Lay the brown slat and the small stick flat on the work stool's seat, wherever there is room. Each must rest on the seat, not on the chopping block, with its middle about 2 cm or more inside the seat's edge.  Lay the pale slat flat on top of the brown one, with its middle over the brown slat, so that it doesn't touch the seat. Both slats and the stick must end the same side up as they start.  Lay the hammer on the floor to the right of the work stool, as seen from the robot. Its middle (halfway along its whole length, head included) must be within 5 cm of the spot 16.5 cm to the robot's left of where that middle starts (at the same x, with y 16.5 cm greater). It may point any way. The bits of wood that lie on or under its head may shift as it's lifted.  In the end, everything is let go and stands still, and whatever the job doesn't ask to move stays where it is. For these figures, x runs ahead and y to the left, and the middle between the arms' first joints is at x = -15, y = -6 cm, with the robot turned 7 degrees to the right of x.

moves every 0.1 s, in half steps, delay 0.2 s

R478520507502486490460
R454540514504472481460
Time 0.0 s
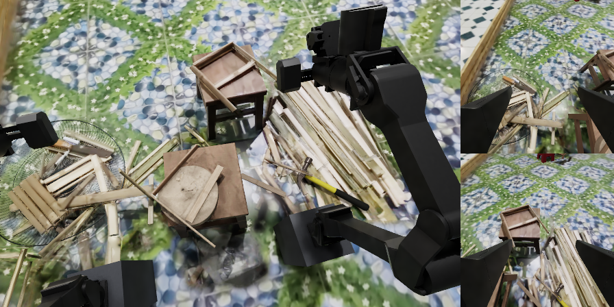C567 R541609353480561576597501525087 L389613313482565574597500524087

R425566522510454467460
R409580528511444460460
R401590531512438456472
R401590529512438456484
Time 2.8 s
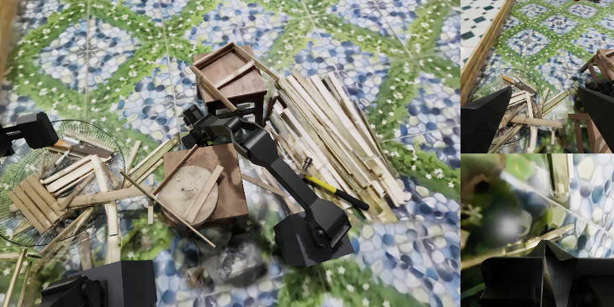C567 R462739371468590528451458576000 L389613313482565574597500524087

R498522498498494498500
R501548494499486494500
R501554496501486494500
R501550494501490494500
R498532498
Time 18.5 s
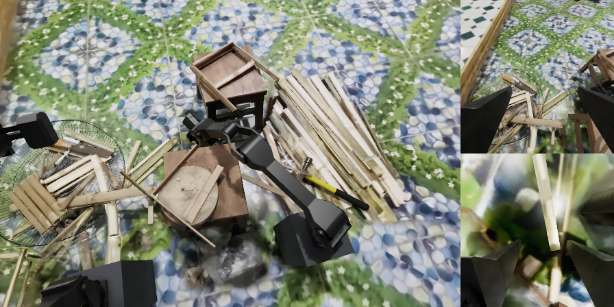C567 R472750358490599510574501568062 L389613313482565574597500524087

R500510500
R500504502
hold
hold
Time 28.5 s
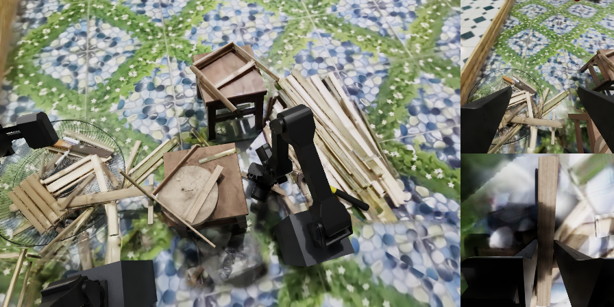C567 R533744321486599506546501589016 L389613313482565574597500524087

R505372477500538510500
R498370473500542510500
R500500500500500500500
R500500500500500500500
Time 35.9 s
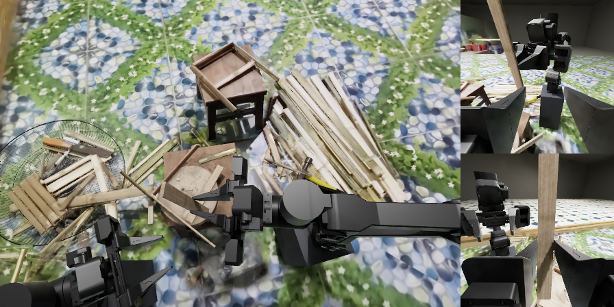C567 R481612264400504498498500600017 L472617250594507533533498406050

R530478421497470520490 L504504474504512493500
R525484446496480516490 L503502480501508494500
R512492474498490508490 L502502490
R504500493
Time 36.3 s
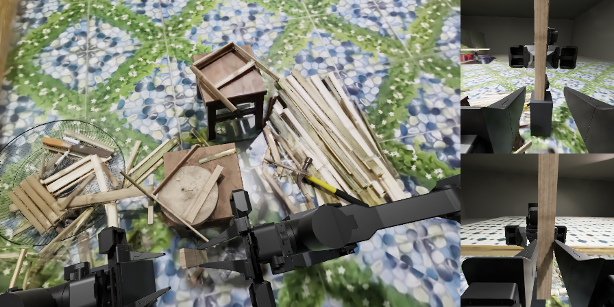C567 R486606247404488476476500597017 L473616243597499524524499403050

hold
hold
hold
hold
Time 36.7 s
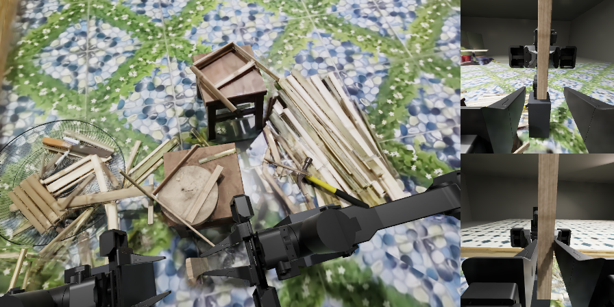C567 R487606246404486475474500597017 L473616243597499524524499403050

L531500509
L562498516
L570496518
L562496516
L542498512
L527498506
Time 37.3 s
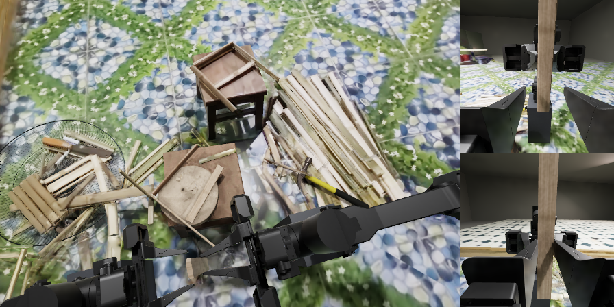C567 R487606246404486475474500597017 L486617247597501524524499403050

L512500503
hold
hold
hold
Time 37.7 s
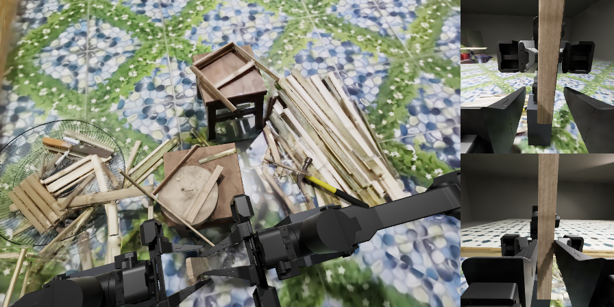C567 R487606246404486475475500597017 L489617247597501524524499403050

hold
L500498500500500500460
L500498500500500498460
L500498500500500498465
L500502500500502500482
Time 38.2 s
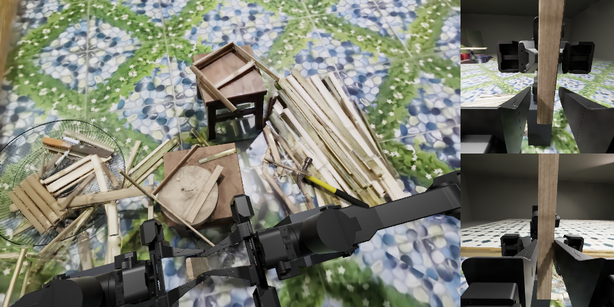C567 R487606246404486475475500597017 L489617247597501524524499403019

L500500500500500500484
L500500500500500500484
L500500498500500500484
hold
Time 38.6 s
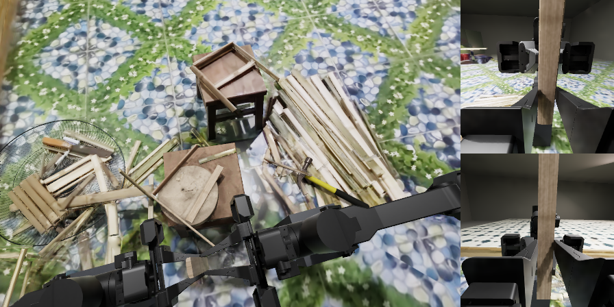C567 R487606246404487475474500597017 L489617247597501524524499403018

hold
hold
hold
R500500500500500500523
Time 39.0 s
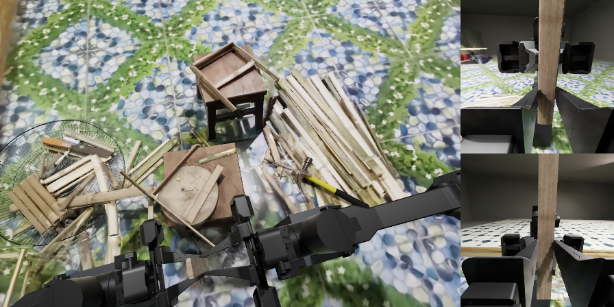C567 R487606246404487475474500597017 L489617247597501524524500403018

R500500500500500500523
R500500500500500500521
hold
hold
hold
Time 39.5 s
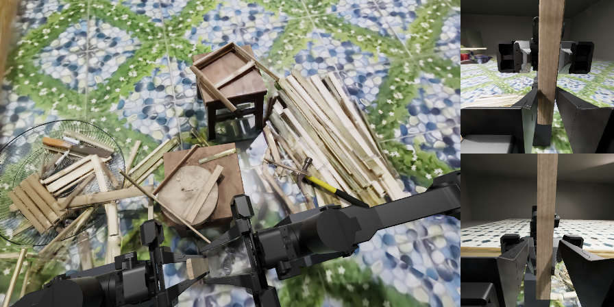C567 R487606246404487475475500597041 L489617247597501524524500403018

hold
R529500507
R558502513
R564504517
R560504516
R524508528502510492500
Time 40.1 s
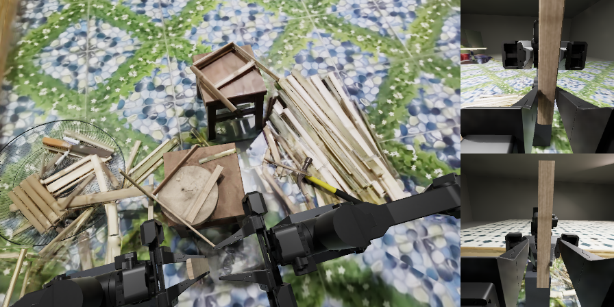C567 R496606248404486474474500597041 L489617247597501524524500403018

R493514541503518486500
R470522577503534476500 L495500532496488507490
R461532606503546468500 L492500564495478513490
R469536624498554463500 L475498601489462520490
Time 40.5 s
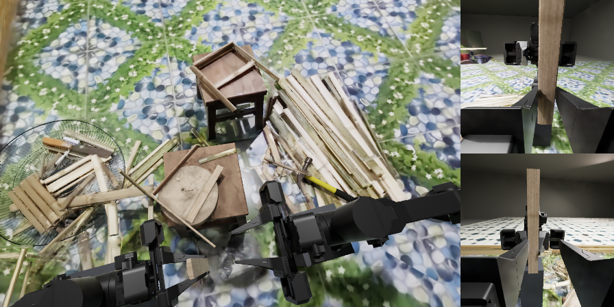C567 R497607257401493487487500599041 L489617249597502526526499403018

R480540631496554462500 L463500619484454525490
R498542635492554461500 L443500622480450526490
R510542634490552463500 L432500618480450524490
R530540630485552466500 L416500608478450524490
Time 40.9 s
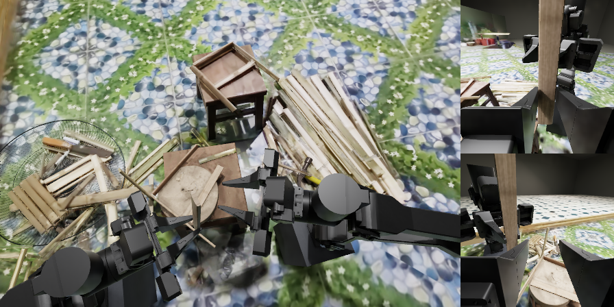C567 R494615283405520524525500597041 L481618271583521552553497415018

R540542628483552465500 L405500601477448521490
R557542620480550469500 L394500586475448519490
R568540614480550471500 L385500574473448518490
R581540605475550474500 L376500558472450516490
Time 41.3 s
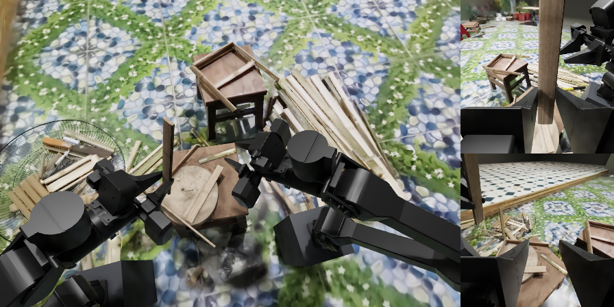C567 R501623308427546551557500582041 L462618291555542572580495441018

R588540598473550475500 L370500546470448514490
R603538587472550479500 L366498529471448512490
R610540576470550479500 L363498516469448511490
R607534560471546485500 L375496500472452508490
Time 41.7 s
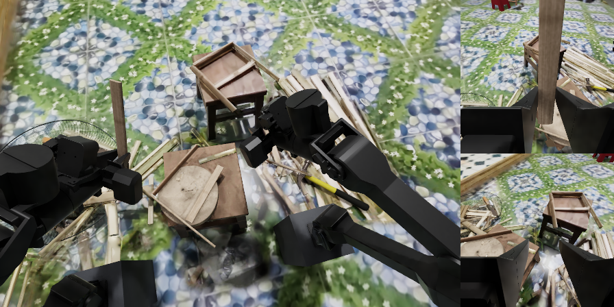C567 R520631328457566561582501557041 L436618301523562575596496474018

R602532546472542487500 L386494488472454506490
R577524530479532491500 L419494486481466504490
R556516517485522494500 L443494487487478501490
R527508506492510498500 L485492493492492500490
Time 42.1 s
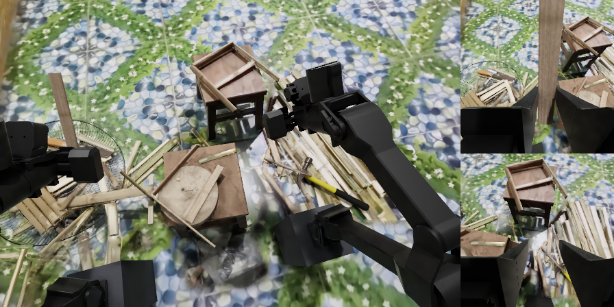C567 R539637337481580557595501531041 L413616299497575566600499506018

R510502502 L510486494
L553508494492504500490
L576530491488502499490
L603550489482504498490
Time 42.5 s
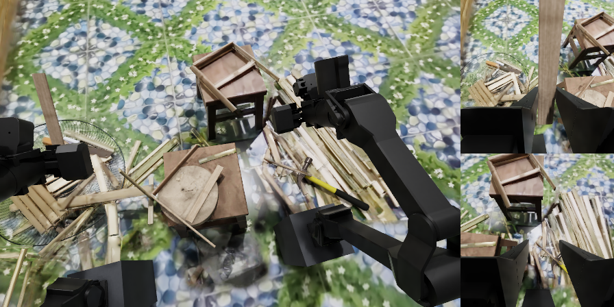C567 R543638338484582555596501526041 L415615298496578562600499508018

L614558487480504497490
L618564486480506499490
L616564486480506499490
L618564486480506499490
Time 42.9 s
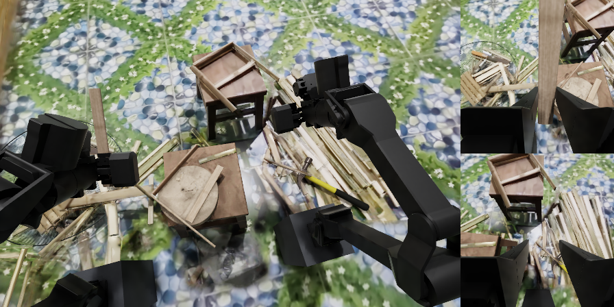C567 R543638338484582555596501526041 L437626295498586551600499505018

L618564486480504499490
L618564488480504497490
L618564486480504497490
L616568486480504497490
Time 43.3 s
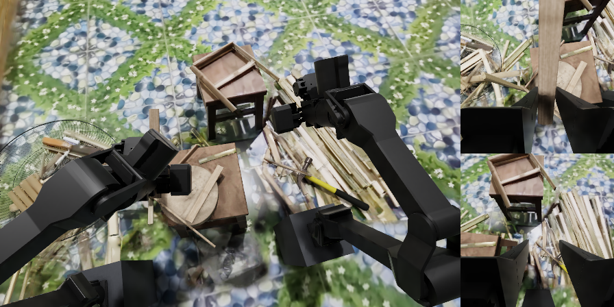C567 R543638338484582555596501526041 L461640292499592539600500502018

L614568485480502499490
L614572487478500499490
L614572487478500497490
L608578484476496497490
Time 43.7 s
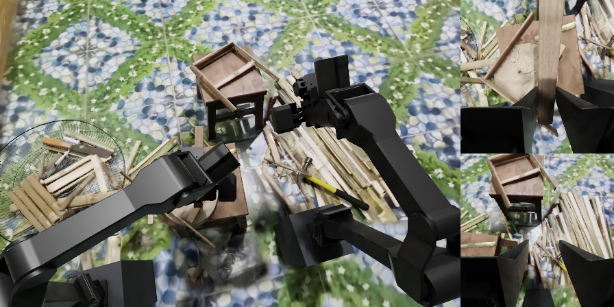C567 R543638338484582555596501526041 L484654289500597525600500500018

L602582486474492496490
L577588487474482496490
L553590492476474497490
L526574494484480498490
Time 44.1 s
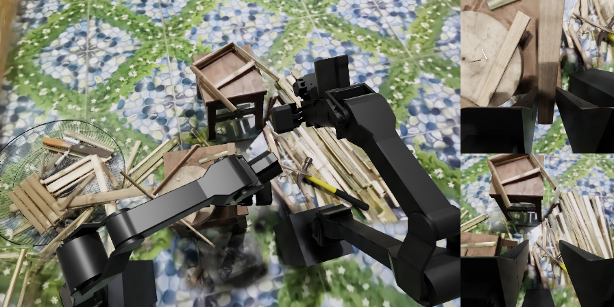C567 R543638338484582555596501526041 L503671285502600508600498506018

L513554497490488500490
L502526500
L500510500
hold
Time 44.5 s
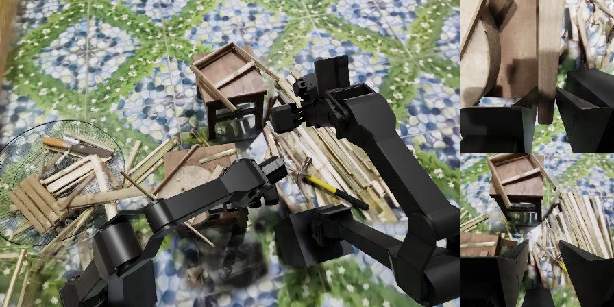C567 R543638338484582555596501526041 L506682285501600500599499517018

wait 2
L492508500500502498490
L479516501500504500490
L482520498
L492516498
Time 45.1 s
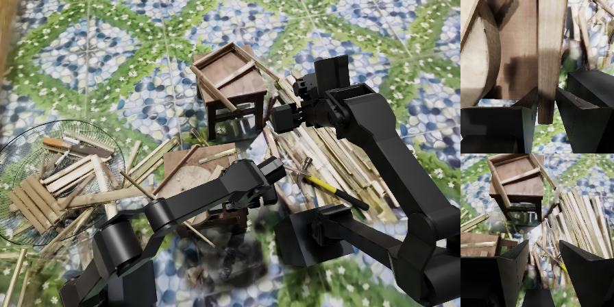C567 R543638338484582555596501526041 L505684285501600500599499516018

L500508500
hold
hold
hold
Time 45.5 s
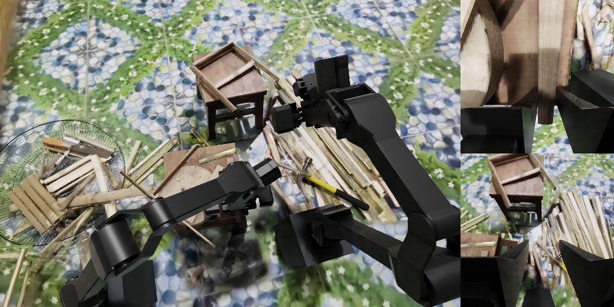C567 R543638338484582555596501526041 L504685284501600500599499515018

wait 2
R515530495495494495507 L500500500500500500518
R531560489490488490507 L500500500500500500518
R553596481481480485505 L500500500500500500516
R565614478477476482500
R569626475475474482500 L494470501502500500500
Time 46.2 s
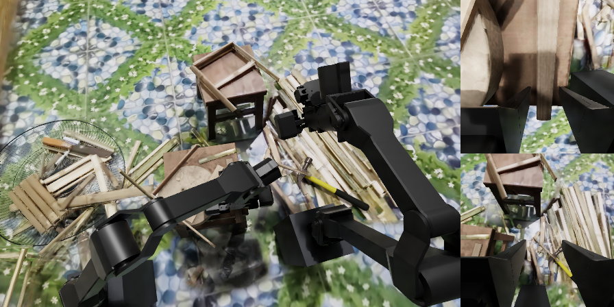C567 R548648336485587548594498533048 L504686284501600500599499515034

R569624475476474480500 L487440501504500501500
R571624475476474480500 L461408501512500501500
R569624475476474480500 L438396502520502503500
R571624475476474480500 L415398505526502504500
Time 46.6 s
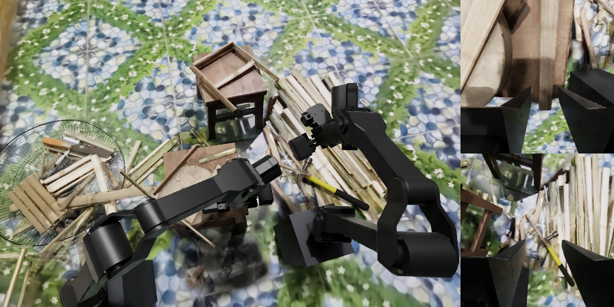C567 R562673331489595529586494551048 L501675284501600503599499516033

R572624473474472480500 L404402507526502504500
R572624473473474482500 L393412512524500503500
R572624473475474482500 L390418514523500505500
R571624475476474480500 L386422513523500505500
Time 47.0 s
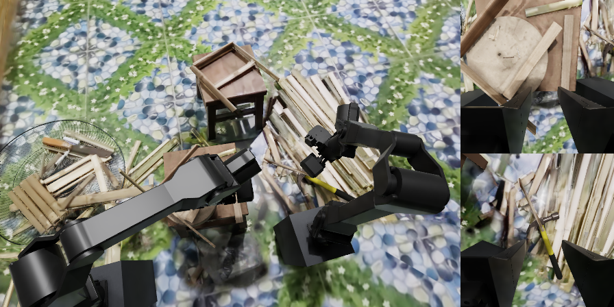C567 R576698325497599510574495568048 L482655286499598520599498514033

R571624477476474480500 L386424513526502504500
R564616480479476483500 L383428516524502503500
R557610482481480485500 L381430518524502503500
R535584490488488489500 L379436519524502503500
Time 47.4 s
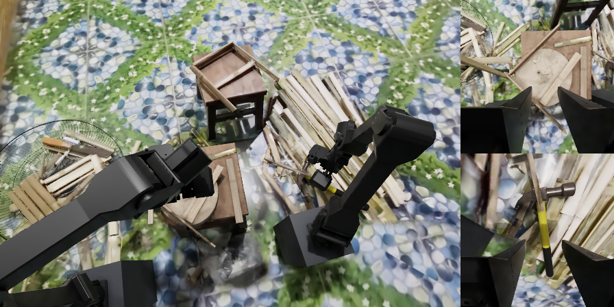C567 R590722320509599495560499580048 L460639290497593536599498513033

R517558496495494495500 L379438519526502504500
R506528499 L376440521526502504500
R502510500 L376442523524502503500
L384448521522502503500
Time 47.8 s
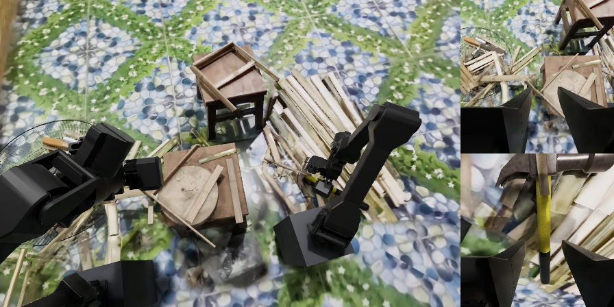C567 R595735318514599490555501583048 L435626294495585552599498511033

L395452519520502503500
L423466513516502502500
L446476510512502503500
L474488504
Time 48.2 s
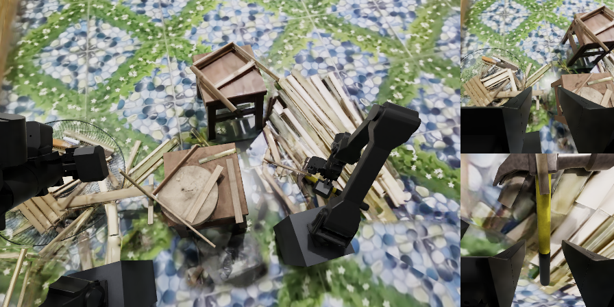C567 R595735318514599490555501583048 L414617298496578562600498509033

L492498500
hold
hold
hold
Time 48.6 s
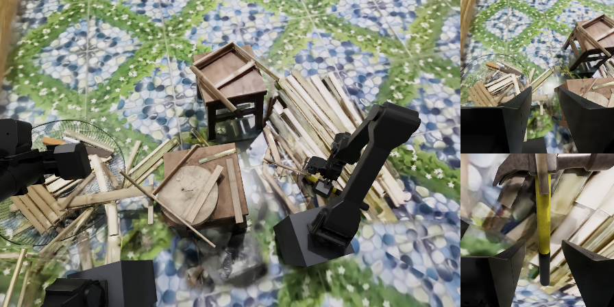C567 R595735319514599490555501583048 L411616299496576564600498509033

hold
R506526499500494500500
R513552499500488500500
R511554498500490500500
R504546501
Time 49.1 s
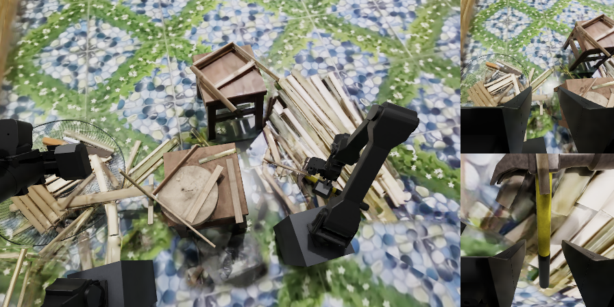C567 R596740318514599490552501585048 L411616299496576564600498509033

R500532500
R500522500
R500508500
hold
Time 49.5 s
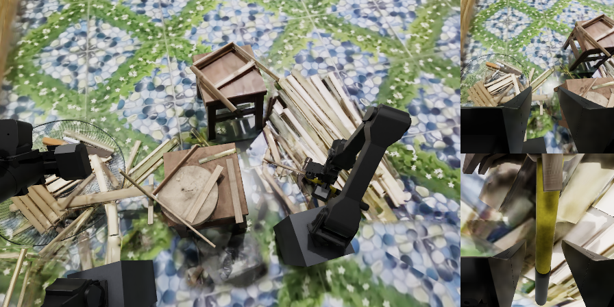C567 R596747318514599490550501587048 L411616299496576564600498509033

hold
hold
R500500500500500500460
R502500500500500500460
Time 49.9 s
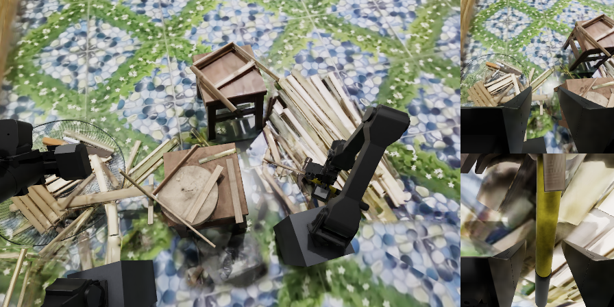C567 R596747318514599490550501587048 L411616299496576564600498509033

R500500500500500500467
R500500502500500498481
R500500502500500500481
R500500500500500500481
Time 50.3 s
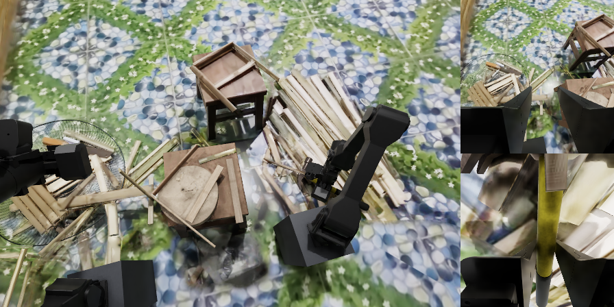C567 R596747318514599490550502587020 L411616299496576564600498509033

R514492493
R528484484
R555482467
R576484456
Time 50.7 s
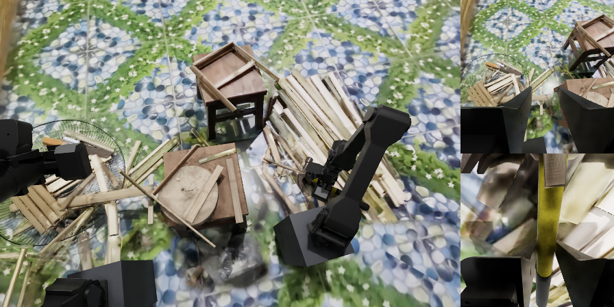C567 R599746318513599491551501586019 L411616299496576564600498509033

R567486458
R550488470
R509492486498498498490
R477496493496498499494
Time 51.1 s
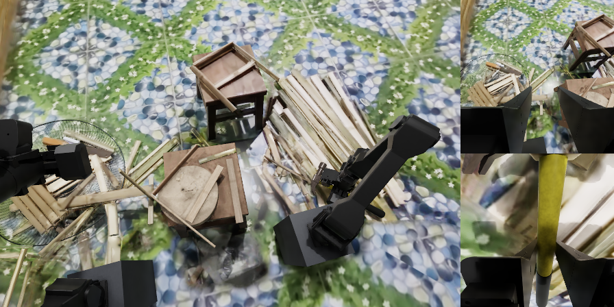C567 R611743310513599491550501586006 L411616299496576564600498509033

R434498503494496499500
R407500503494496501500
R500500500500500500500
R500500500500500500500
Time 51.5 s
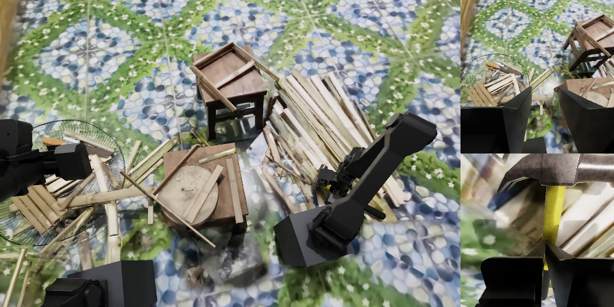C567 R601743311515598489548503588000 L411616299496576564600498509033

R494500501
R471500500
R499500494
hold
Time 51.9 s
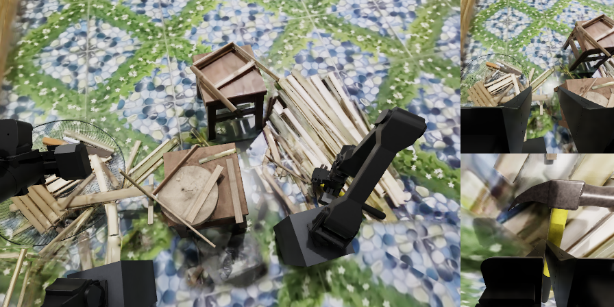C567 R600743310514598489549503587000 L411616299496576564600498509033

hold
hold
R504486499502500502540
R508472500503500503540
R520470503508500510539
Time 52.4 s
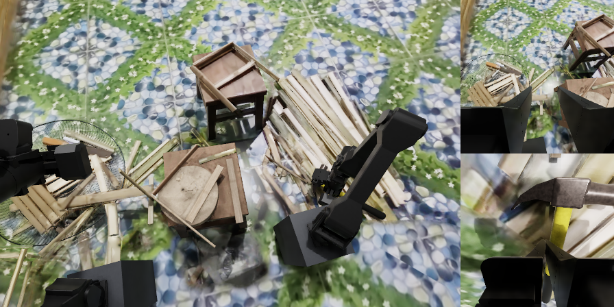C567 R601742311515598489548502587008 L411616299496576564600498509033

R528474504511502517518
R533484508511502517500
R529492509509500512500
R515498506505500507500
